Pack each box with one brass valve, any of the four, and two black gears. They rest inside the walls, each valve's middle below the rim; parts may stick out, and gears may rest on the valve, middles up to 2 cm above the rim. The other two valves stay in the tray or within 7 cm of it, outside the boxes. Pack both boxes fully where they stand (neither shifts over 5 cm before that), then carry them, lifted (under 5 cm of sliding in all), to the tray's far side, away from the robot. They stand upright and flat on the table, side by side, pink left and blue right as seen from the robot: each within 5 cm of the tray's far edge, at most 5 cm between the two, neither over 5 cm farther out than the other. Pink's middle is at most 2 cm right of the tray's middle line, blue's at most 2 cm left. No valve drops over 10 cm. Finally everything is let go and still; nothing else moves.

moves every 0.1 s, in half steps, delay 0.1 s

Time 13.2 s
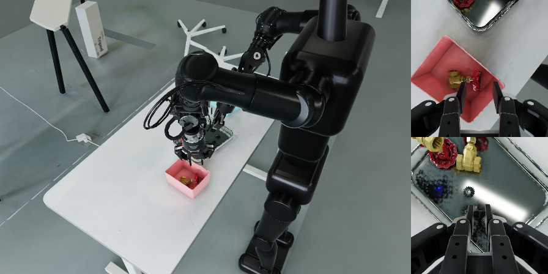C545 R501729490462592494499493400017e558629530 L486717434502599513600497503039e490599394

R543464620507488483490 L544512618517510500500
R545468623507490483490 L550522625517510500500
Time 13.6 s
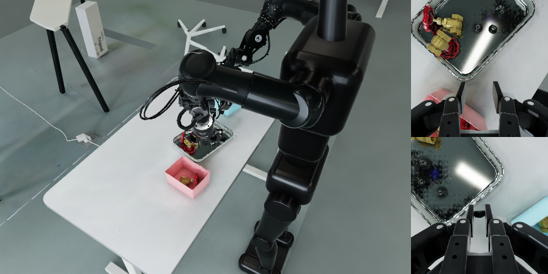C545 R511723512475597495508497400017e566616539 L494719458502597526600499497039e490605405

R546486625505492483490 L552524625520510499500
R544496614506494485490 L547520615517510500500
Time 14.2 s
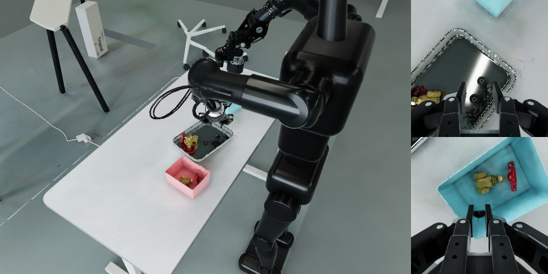C545 R523722541490599497517499401017e573612544 L505724489504591541599501489039e494619420

R503500510 L506502507e497516492
hold
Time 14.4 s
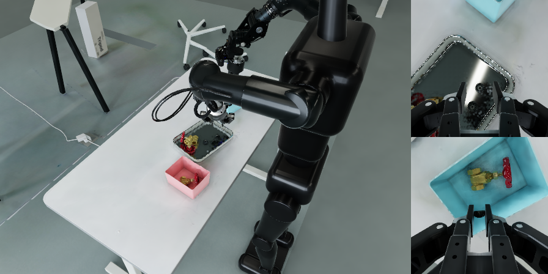C545 R524722543491600497517499401017e573612545 L507724491504590542599501488039e494621421

hold
hold
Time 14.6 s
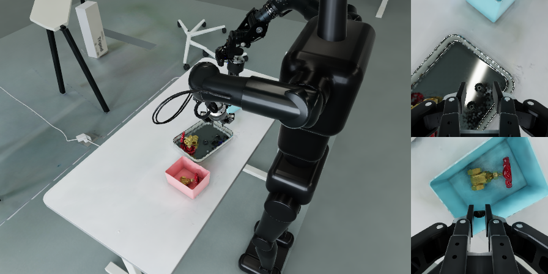C545 R524722543491600497517499401017e573612545 L507724491504591542599501488039e494622421

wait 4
L500520500
L500542500
R500516500 L505560498
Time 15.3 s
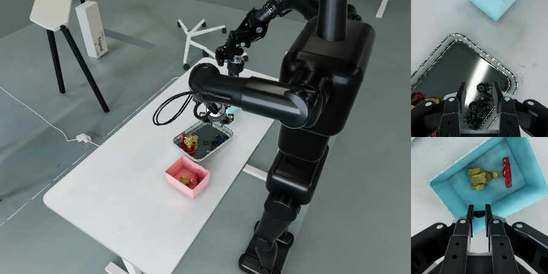C545 R524722543491600497517499401017e573612545 L506728491504590542599501489039e494624421

R500534500 L507566498
R499542497 L507556498e510558495
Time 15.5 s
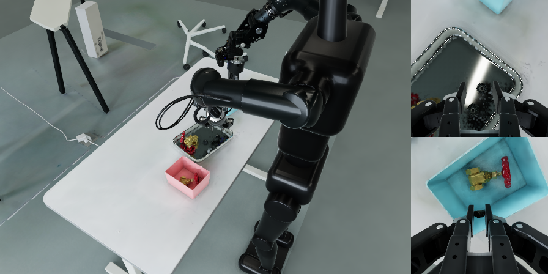C545 R524724543491600497517499401017e572613544 L506733491504590542599501489039e495628422

R500540496 L506542500e506550490
R501534498 L504526500
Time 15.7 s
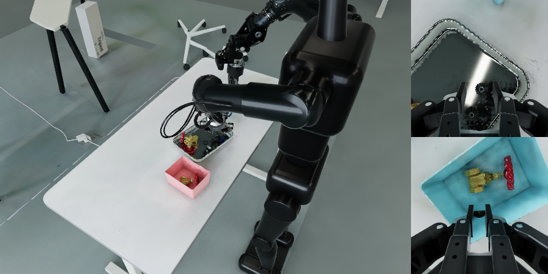C545 R524728543491600497517499401017e571617544 L506738491504591542599502488039e496633422

R501532498 L504516500
R501526498 L504510501
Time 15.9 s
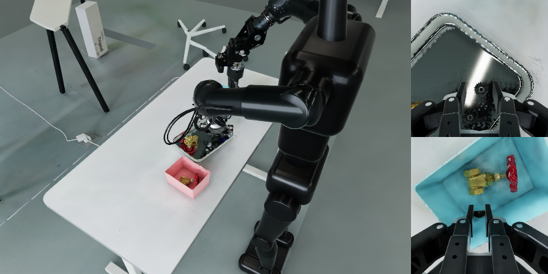C545 R524732543491600497517499401017e570620543 L506740491504591542599501489039e497636421

R501520496 L504508501
R501512498500500500514 L502506501501502498461e500518489
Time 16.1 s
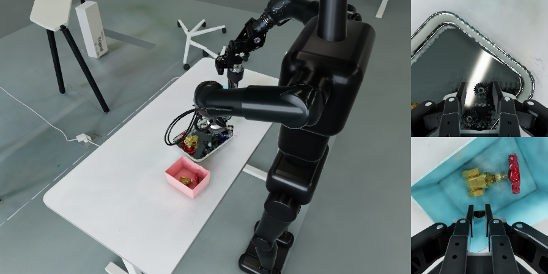C545 R524734543491600497517499401017e570621543 L506741491504591542599501489039e497637421

R498508499500500500512 L504504501501502498461e499518487
R498504499500500500510 L501504498501498498474
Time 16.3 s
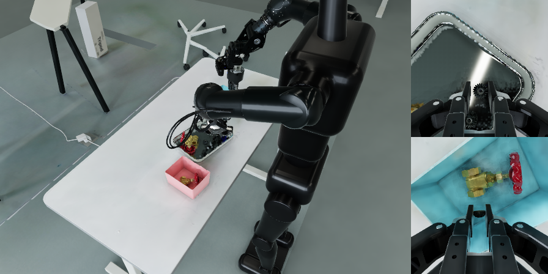C545 R524735543491600497516499401022e570622543 L506741492505590542599501488024e497638420

L501504496500498500480
L501502496499500502480
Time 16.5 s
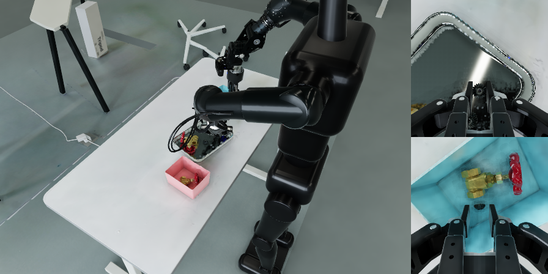C545 R524735543491600497516499401027e570622542 L506741492505590543599500488021e497639419

L501502496498500499480
L501502496
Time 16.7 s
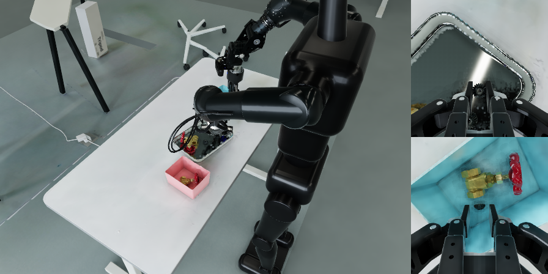C545 R524735543491600497516499401027e570622542 L506741492504590543599501488021e497639419

L501502496
L501502496
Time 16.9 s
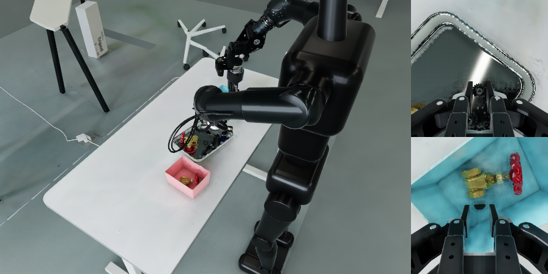C545 R524735543491600497516499401027e570622542 L506741492505590543599500488021e497639419

L501502496
R500470500500500500513 L501474496
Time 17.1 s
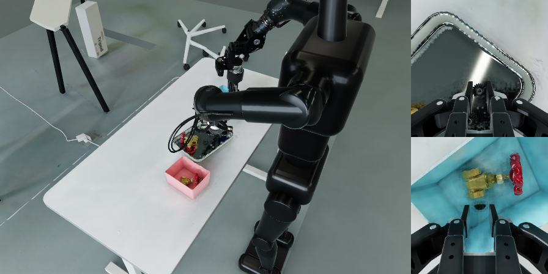C545 R524735543491600497516499401027e570622542 L506741492505590543599500488021e497639419

R500440500500500500513 L501444496
R488428482500498504509 L484426485504502501490
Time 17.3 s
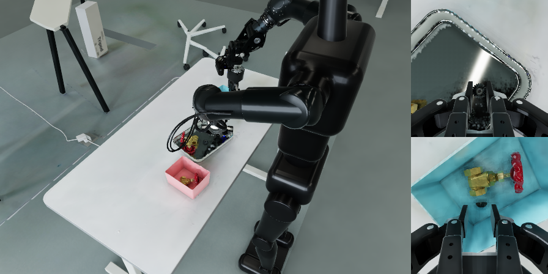C545 R525732543492600497516498401035e570619543 L507739490505591541599500489021e495637418

R478434462499496508500 L471430465506504502490
R464454417497492514500 L447440428506506500490
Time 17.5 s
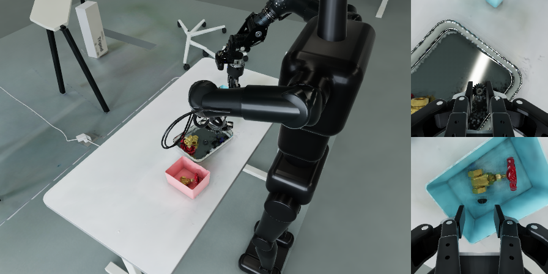C545 R523725541490599497517499401040e572614544 L505732488506590542599500487021e492631415

R452472391496490520500 L435446404507510498490
R446488367494486521500 L422458386506508500490
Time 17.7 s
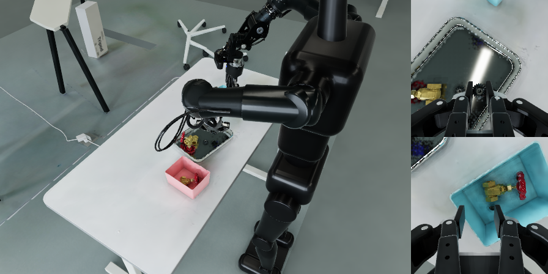C545 R519721532484599496519500402040e571612544 L501726480508589544599500484021e489625407

R446494363494486521500 L423464384506508500490e489458386
R447508361494486521500 L424478382507508498490e498474394
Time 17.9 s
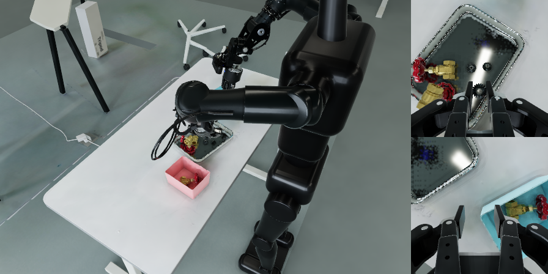C545 R513720520476597494523500403040e569612542 L493722469510588546598500480021e487620396

R451522361494486521500e458554464 L422490381509508499490
R456530371495488519500e462562459 L427504385506506500490
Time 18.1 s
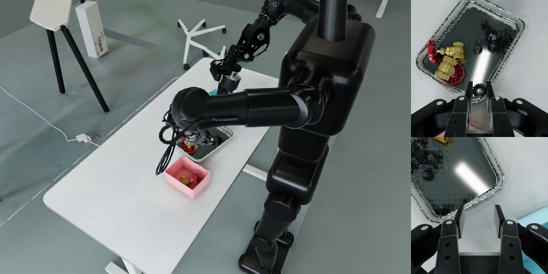C545 R507721507469595492527501404040e565616538 L486720457512587549597500475021e487618386

R461532380493490517500 L435510397504506500490
R471524414496492511500 L454510426
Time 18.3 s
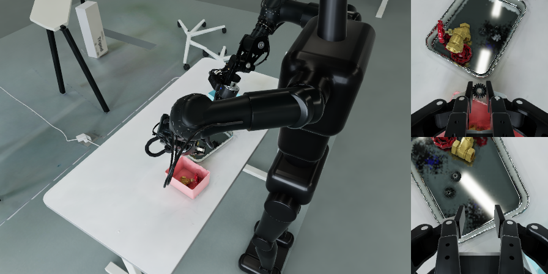C545 R503724494462592489531501405040e561622534 L479721446514585550596500472021e488618379

R482516441497494507500 L466508450503502499490
R489506474 L486502480
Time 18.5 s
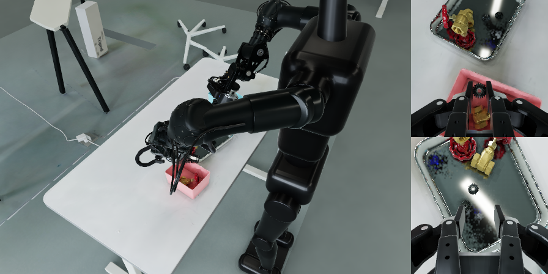C545 R500727486459590487534501406040e558626530 L475722439515585551596500471021e488619376

R495500490 L495502492
R496498499
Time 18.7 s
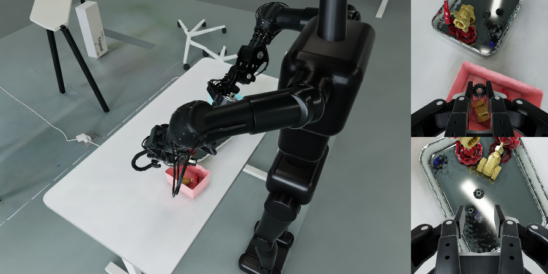C545 R500727484459590486534501406040e557627529 L474722437515585551596500471021e488619376

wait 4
R491518496
R483538493
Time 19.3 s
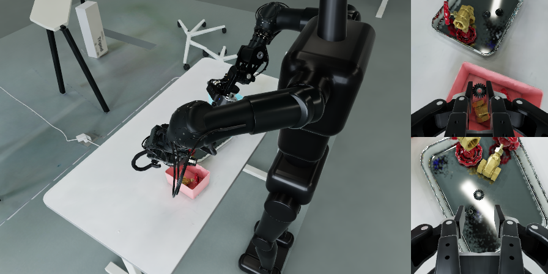C545 R498728484458590486534501406040e557628528 L474722438515584551596500471021e488619376

R480554490 L500518500
R478562489 L500536500
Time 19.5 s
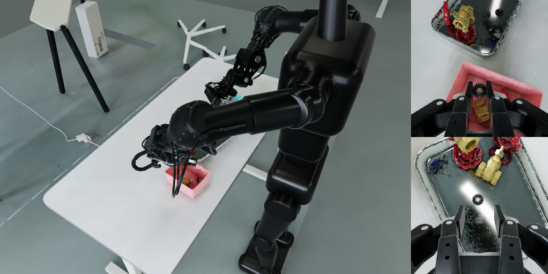C545 R496731484458590486534501406040e556631526 L474722438516584551596500471021e488620376

R484552492e502552473 L500546500
R490540492e505544481 L499544502
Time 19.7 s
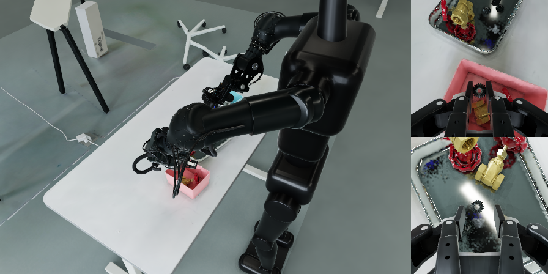C545 R493738483458590487534502406040e556636522 L474727437516584551596500470021e488623378

R494524493 L499538502e497524525
R498516495 L499534502e499520525
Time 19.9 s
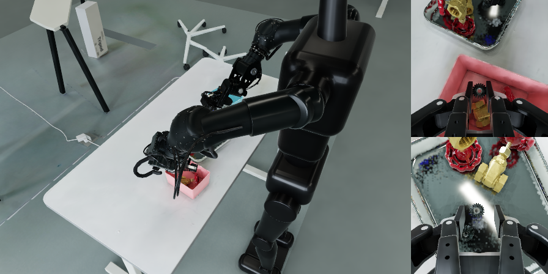C545 R493740482458590486534502406040e556639521 L474730437516584551596500471021e488626379

R499510497 L500528500
R499510497 L499522502
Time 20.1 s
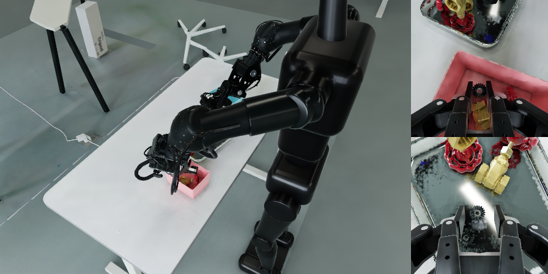C545 R492741482458590486534501406040e556640520 L474734437516584551596500470021e488628381

R501508498500500500460e508516501 L497514501500498500514
R503506499500500500460e509518504 L497508501500498500508
